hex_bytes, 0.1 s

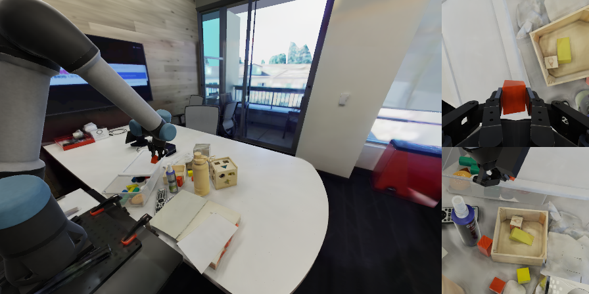R -391 450 803, -36 92 16, 89 39 -23, 29. Camera 646, 0 43 90, 100 0 0

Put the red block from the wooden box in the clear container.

7267768318067E17B0FFF
